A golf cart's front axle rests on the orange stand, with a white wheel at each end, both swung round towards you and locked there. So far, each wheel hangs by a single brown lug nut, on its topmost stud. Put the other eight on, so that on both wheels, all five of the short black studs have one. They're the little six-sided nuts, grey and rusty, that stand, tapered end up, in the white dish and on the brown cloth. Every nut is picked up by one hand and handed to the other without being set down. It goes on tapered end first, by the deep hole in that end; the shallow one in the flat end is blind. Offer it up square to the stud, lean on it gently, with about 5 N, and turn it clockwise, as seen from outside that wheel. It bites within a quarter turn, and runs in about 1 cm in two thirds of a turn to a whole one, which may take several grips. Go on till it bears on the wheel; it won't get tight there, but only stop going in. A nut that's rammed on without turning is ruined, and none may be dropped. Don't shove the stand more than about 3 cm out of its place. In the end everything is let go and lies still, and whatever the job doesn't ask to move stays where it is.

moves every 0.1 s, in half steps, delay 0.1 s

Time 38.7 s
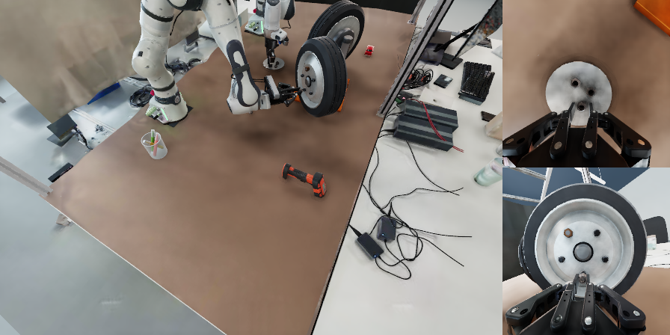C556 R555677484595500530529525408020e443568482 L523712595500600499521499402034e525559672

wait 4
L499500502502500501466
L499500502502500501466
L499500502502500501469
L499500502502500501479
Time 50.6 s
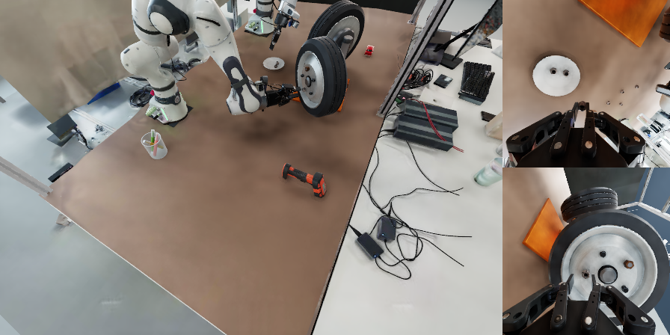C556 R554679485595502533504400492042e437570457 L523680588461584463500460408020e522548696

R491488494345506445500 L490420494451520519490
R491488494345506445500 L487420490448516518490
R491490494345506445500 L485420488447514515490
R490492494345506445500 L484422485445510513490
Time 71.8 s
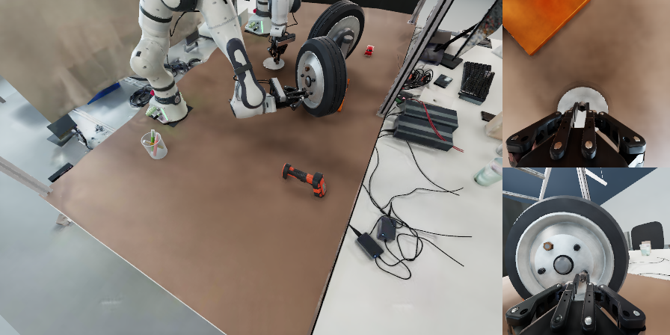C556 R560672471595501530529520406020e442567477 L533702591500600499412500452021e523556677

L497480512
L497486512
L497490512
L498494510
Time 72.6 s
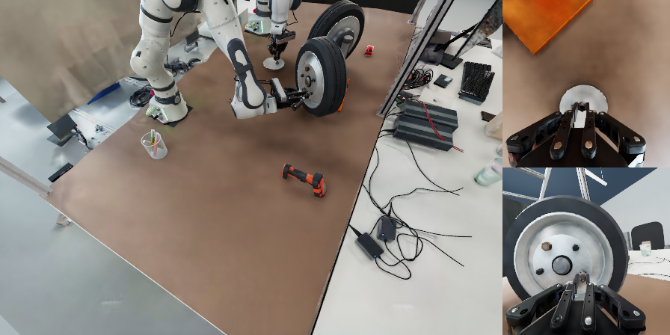C556 R561672470595500530529520406020e442568477 L533699592500600500413500451021e523555679

hold
hold
hold
hold
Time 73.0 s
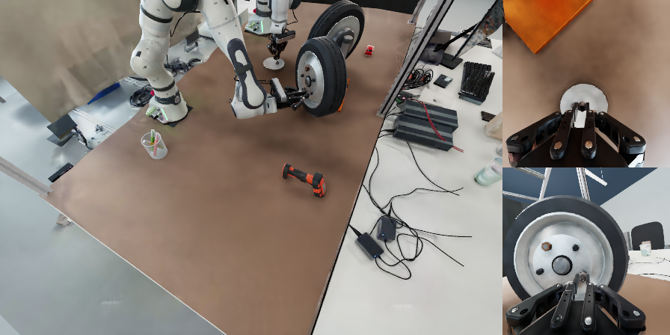C556 R561672470595500530529520406020e442568477 L532699592500600500413500451021e523554680

hold
hold
hold
hold
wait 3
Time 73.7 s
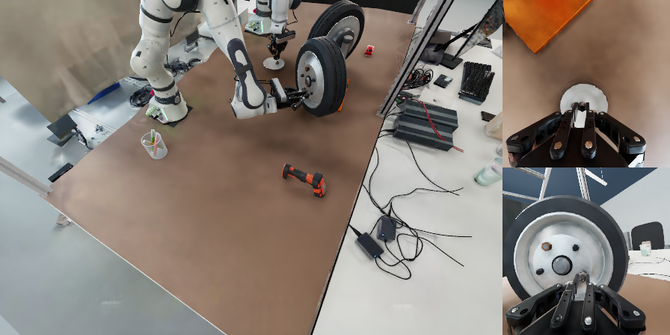C556 R561672470595500530529520406020e442568477 L532699592500600500413500451021e523554680

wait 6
R498498499512500503490
R500498500524500505490
R502498501567500520490
R503498503606500531490
R505496504635500540490
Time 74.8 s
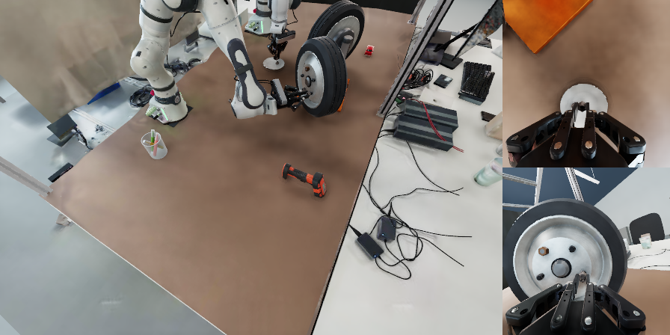C556 R561672471595500530527539412020e442568477 L532699592500600500413500451021e523554680

R505496504648500546490
R504496501653498548490
R506496502656498551490
R507496503658498552490
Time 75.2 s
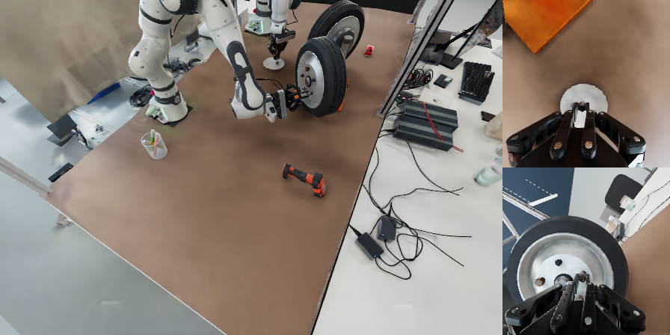C556 R561672471596499529513591461020e442568474 L532699592500600500413500451021e523554680

R508496501660496553490
R508496501662496553490
R508496501664496554490
R508496501665496555490
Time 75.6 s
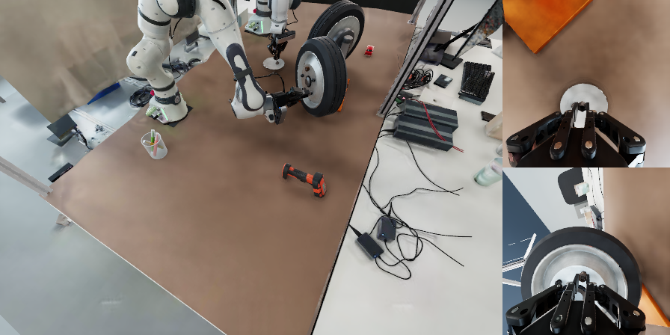C556 R561671471596498529491593537020e441568471 L532699592500600500413500451021e523554680

R509496499667496555490
R509496499664494554490
R509496499625496543490
R509498499627496544490
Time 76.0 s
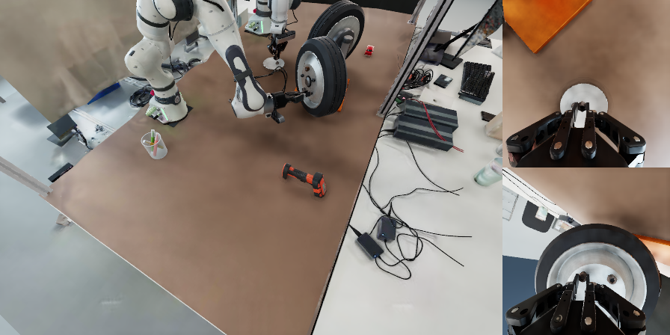C556 R562671471596498529474538589020e440568467 L532699593500600500413500451021e523554680

R509498499633496544490
R509498499647496547490
R511500500647496547490
R513500501611496535490
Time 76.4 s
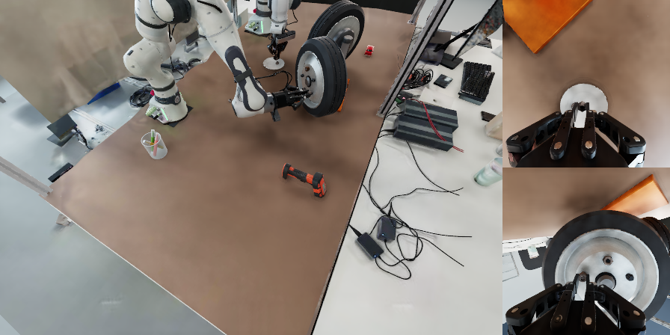C556 R562671471596499529473468591020e439568464 L532699592500600500413500451021e523554680

R514500501613496536490
R514500501625496539490
R516500502641496545490
R516502502646496545490
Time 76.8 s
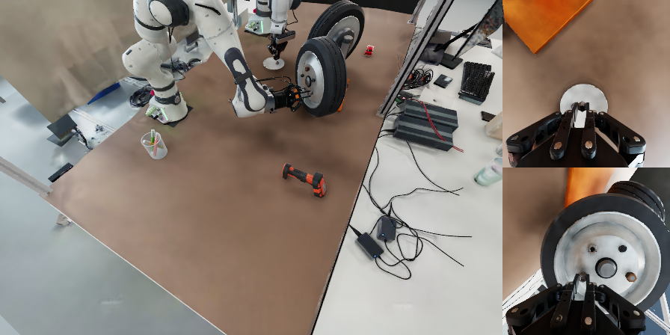C556 R563671470596500528484417554020e437568461 L532699592500600500413500451021e523554680

R518502503609496535490
R517502505613496534490
R517500505578496525490
R517500505550496515490
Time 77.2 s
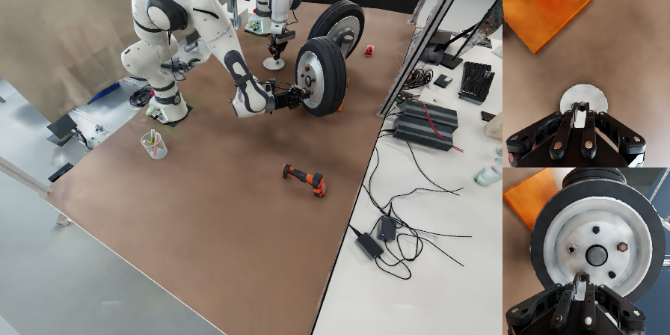C556 R563671470596500529501400496020e437569458 L532699592500600500413500451021e523554679

R519500506523496507490
R519500506509496504490
R500500500500500500490
R500500500500500500490
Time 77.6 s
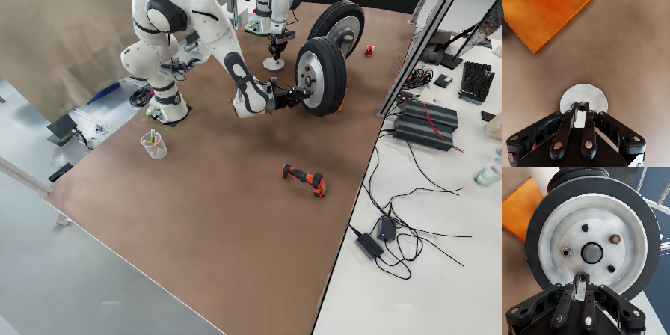C556 R563671470596499529505402481020e436570456 L532699592500600500413500451021e523554679

hold
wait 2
Re500500500
Re501500503
hold
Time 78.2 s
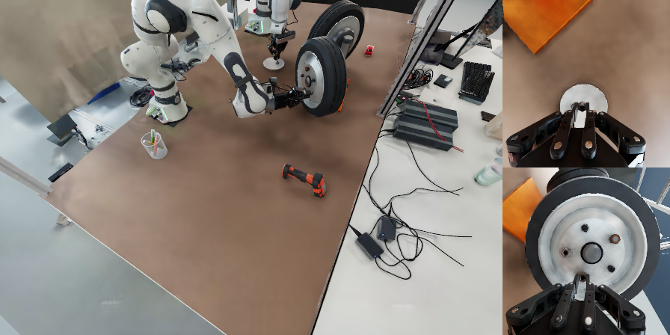C556 R563671470596499528505402480020e436570456 L532699592500600500413500451021e523554679

hold
R500500500502500501490e500498504
R500500500509500504490e500498504
R500500500521500506490e501500503
R502500501534498511490e501500503
R502500501548498515490e501500503
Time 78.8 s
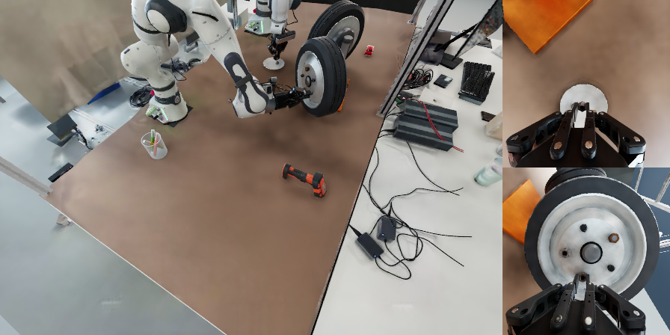C556 R563671470596499528506403476020e436570456 L532699592500600500413500451021e523554679

R502500501557498518490e501500503
R504502501565498521490e501500503
R504502501570498524490e502502501
R504502501572496524490e502502501
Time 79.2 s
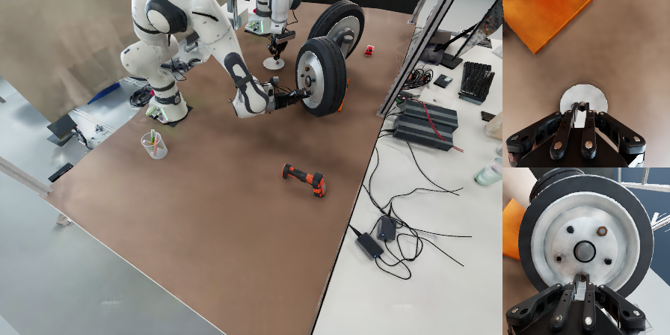C556 R563671471596499528514414450020e436570456 L532699592500600500413500451021e523554679

R506502502572496524490e502502501
R506502502568496523490e502502501
R506502502565496521490e503502499
R506502500555496518490e504502500
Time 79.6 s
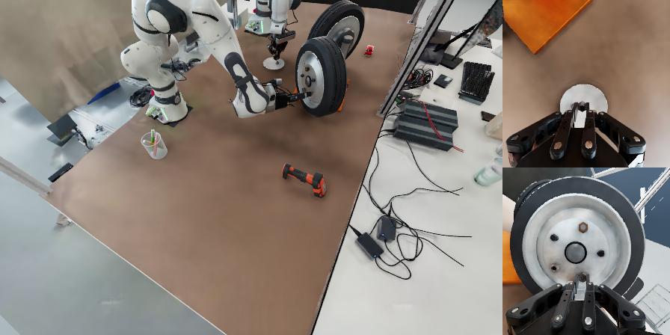C556 R563672471596500529522438424020e436570456 L532699592500600500413500451021e523554679

R506502500545496516490e503502499
R506502500532496511490e503502499
R506500500519496507490e503502499
R506500500511498504490
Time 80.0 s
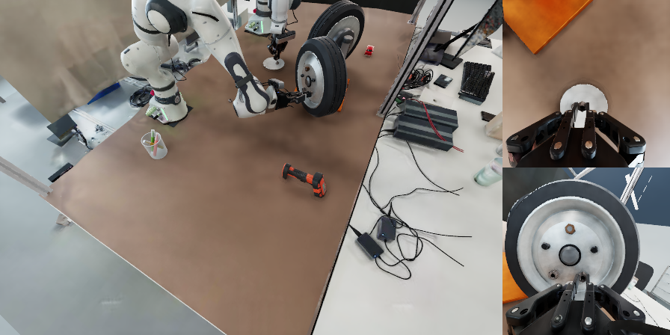C556 R563672471596500529526457413020e436570456 L532699592500600500413500451021e523554679

R506500500507498503490
R506500500
R506500500
R506500500
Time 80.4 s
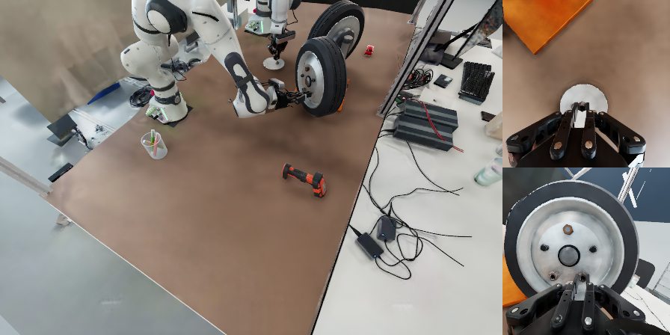C556 R563672471596500529526461412020e436570456 L532699592500600500413500451021e523554679

R506500500
R504500500
R504500500
R504500500498498499522
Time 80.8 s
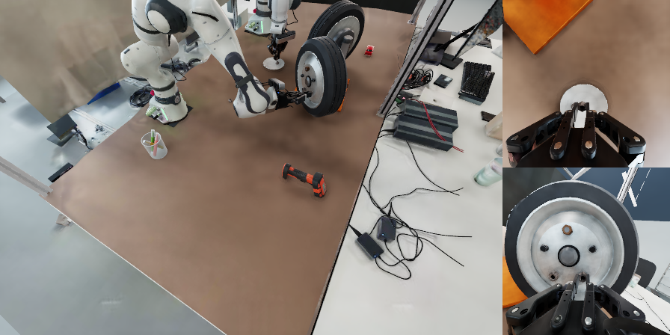C556 R563672471596500529527462412020e436570456 L532699592500600500413500451021e523554679

R504500500498498499522
R504500500498500499522
R501502503500500500513
R496504505
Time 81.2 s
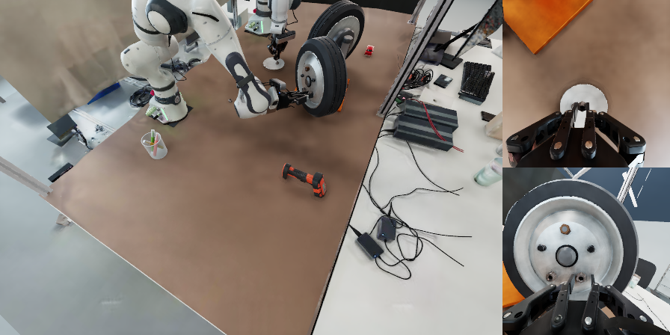C556 R564671470596500529527461412040e437570456 L532699592500600500413500451021e523554679

R495502507
R495500507
R496498505
R496498505
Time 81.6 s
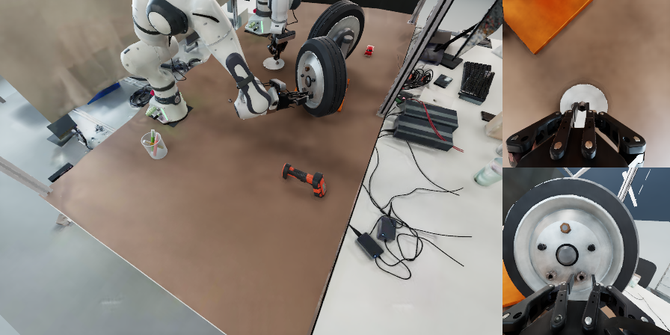C556 R564672470596500530527461412042e437571455 L532699592500600500413500451021e523554679

R496498505
R497498503
R495498502
R495496502
R495494502
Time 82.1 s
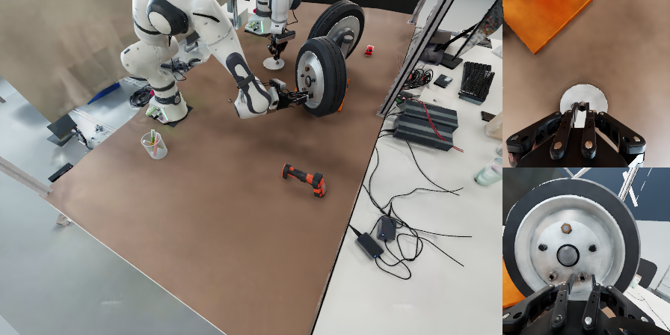C556 R564672471595500530528461412042e437571456 L532699592500600500413500451021e523554679

R495492502454500486500
R496492500409500470500e497492507
R496492500372500458500e500490517
R496492499355500453500
R497490497346500450500
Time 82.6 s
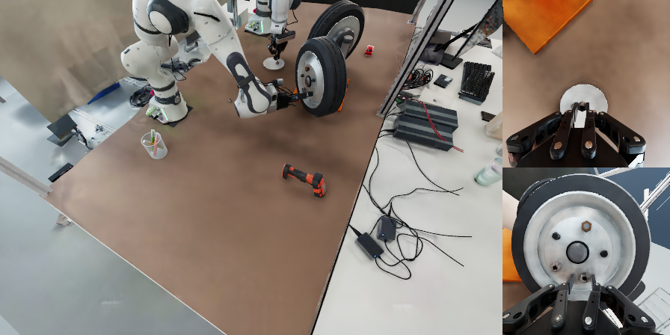C556 R564673472595501531521426436042e437571456 L532699592500600500413500451021e523554679

R497486497346500448500
R497484497385502459500
R498484495385502459500
R497484492376504455500
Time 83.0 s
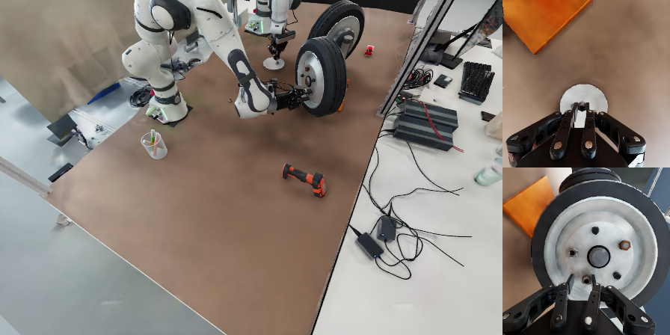C556 R564673472595502532502400499042e439570460 L532699592500600500413500451021e523554679

R497484490359504448500
R497484492357504448500
R494486493393504460500
R494486493435504474492
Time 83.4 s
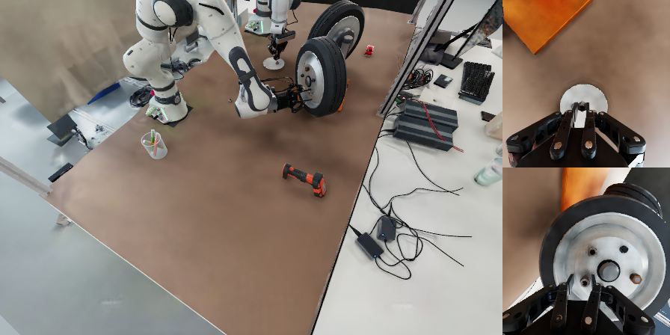C556 R565673472595502532481423561042e440570463 L532699592500600500413500451021e523554679

R492486493469506486492
R493486491486506492495
R493486491494506493500
R493486491498506495500
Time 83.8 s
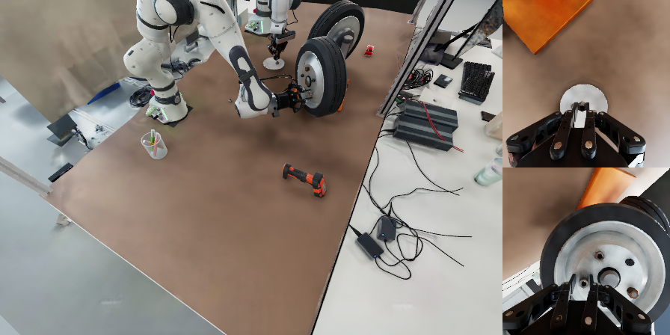C556 R565673472595502532476438575034e440569465 L532699592500600500413500451021e523554679

R494488493500506496500
R493490495
R494492498
R496496499
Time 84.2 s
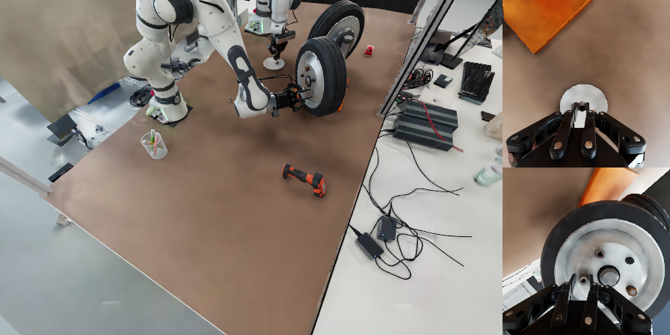C556 R564672471595500530476439576034e440569465 L532699592500600500413500451021e523554679

hold
hold
hold
hold
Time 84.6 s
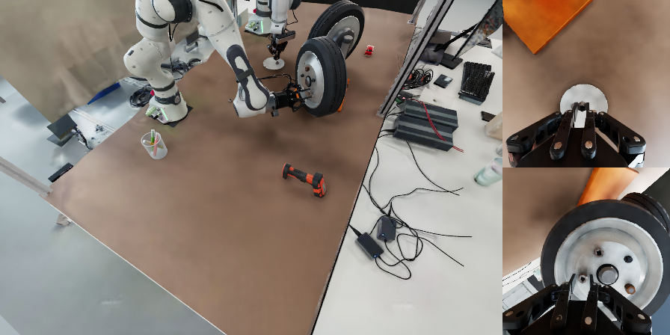C556 R563671471595500530476439576034e439568465 L532699592500600500413500451021e523554679

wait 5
R502502501500500500466
R502502501500500500466
R502502501500500500470
R502500501500500500479
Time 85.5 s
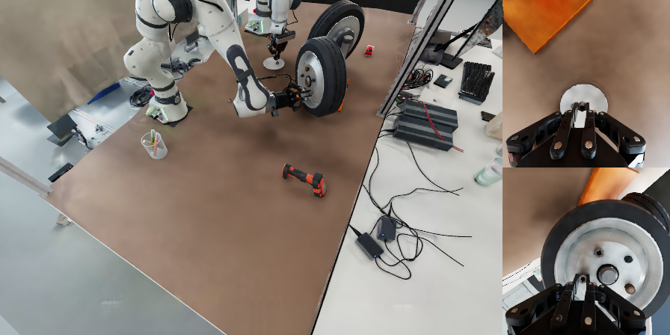C556 R564671471596500530477439576020e439568465 L532699592500600500413500451021e523554679

R502500501500500500480
R502500501500500500480
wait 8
Re501502498
R502500501506500502490e501502498
R502500501511500504490e503502499
R502500501521500506490e503502499
R502500501530500510490e503502499
R502500501539498511490e503502499
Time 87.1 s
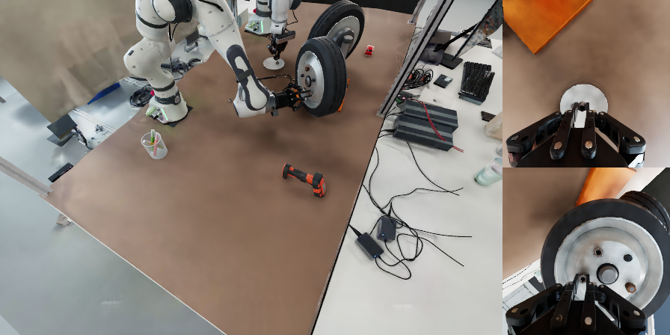C556 R564671471596500530477436573020e439568465 L532699592500600500413500451021e523554679

R503500499546498514490e503502499
R504500500554498517490e503502499
R504500500559498519490e503502499
R504500500563498521490e503502499
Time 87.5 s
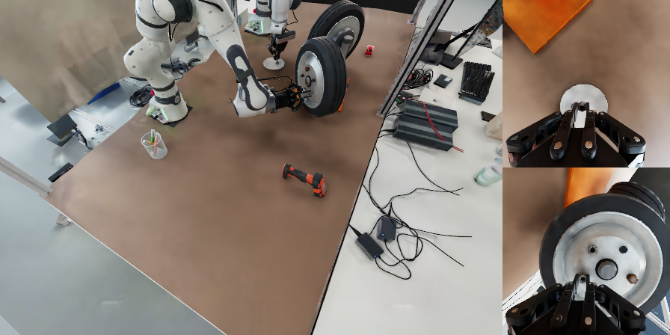C556 R564671471596500529482421558020e439568465 L532699592500600500413500451021e523554679

R504502500567498520490e503502499
R504502500571498522490e503502499
R504502500573498522490e503502499
R504502500575498523490e503502499
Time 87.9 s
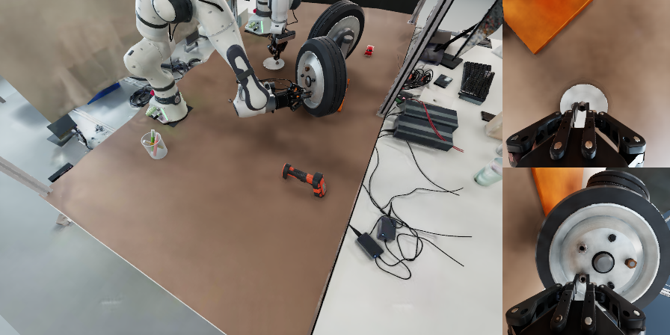C556 R564671471596500529491405530020e439568465 L532699592500600500413500451021e523554679

R504500500577498524490e503502499
R504500500578498525490e503502499
R504502500578498525490e503502499
R504502501577498524490e503502499
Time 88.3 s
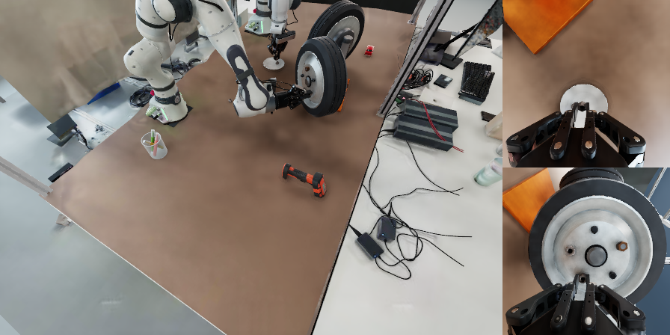C556 R564671471596500529502400493020e439568465 L532699592500600500413500451021e523554679

R504502501575498523490e503502499
R506502502573498522490e503502499
R506502500571498522490e503502499
R506502500568498523490e503502499
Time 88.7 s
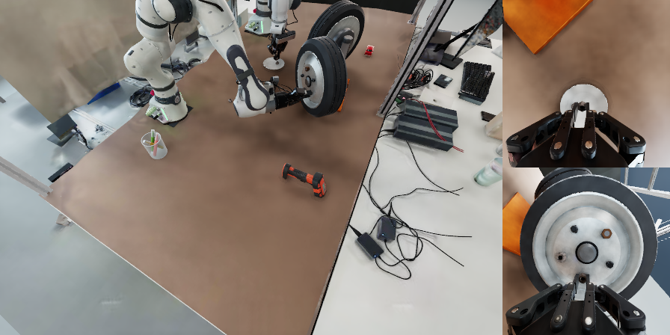C556 R564671471596500529513410458020e439568465 L532699592500600500413500451021e523554679

R506502500565498521490e503502499
R506502500559498519490e503502499
R506502500555498518490e503502499
R506500500550498515490e503502499
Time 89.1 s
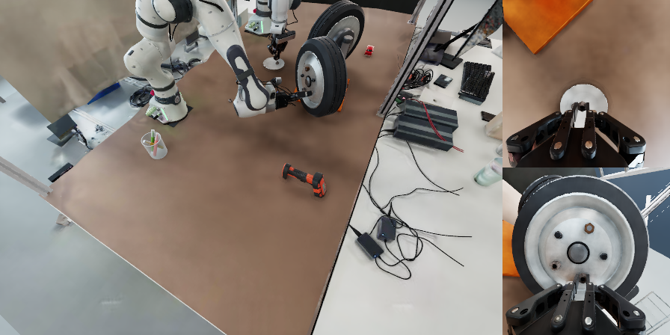C556 R564671471596500529520429432020e439568465 L532699592500600500413500451021e523554679

R506500500544498515490e503502499
R506500500536498512490e503502499
R506500500529498509490e503502499
R506500500519498507490e503502499
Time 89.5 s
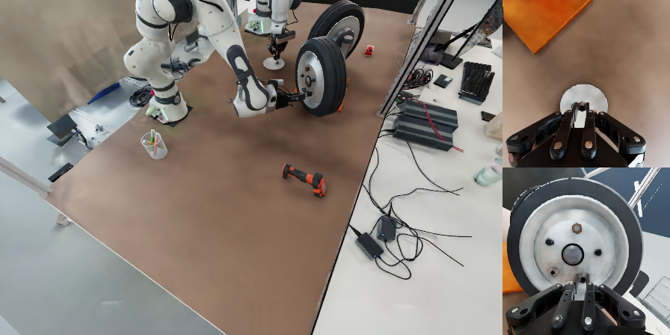C556 R564671471596500529524446419020e439568465 L532699592500600500413500451021e523554679

R506500500513498505490e503502499
R506500500507498503490
R506500500506498502490
R506500500
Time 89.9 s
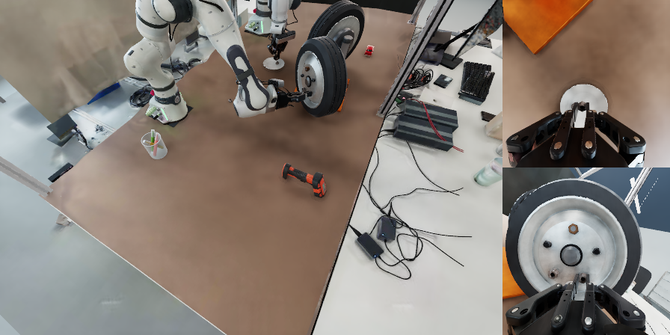C556 R564671471596500529525450417020e439568465 L532699592500600500413500451021e523554679

R506500500
R506500500
R506500500
R506500500
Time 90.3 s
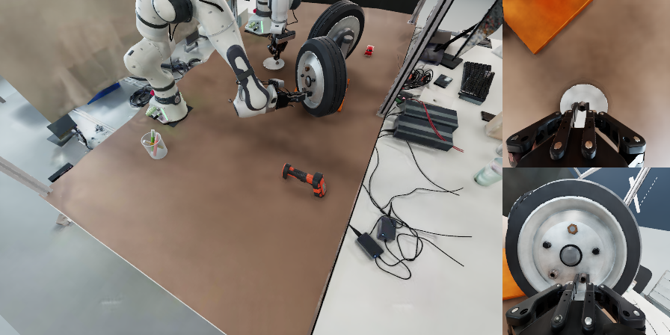C556 R564671471596500529525452416020e439568465 L532699592500600500413500451021e523554679

R506500500
R506500500
R506500500500498500522
R506500500500498500522
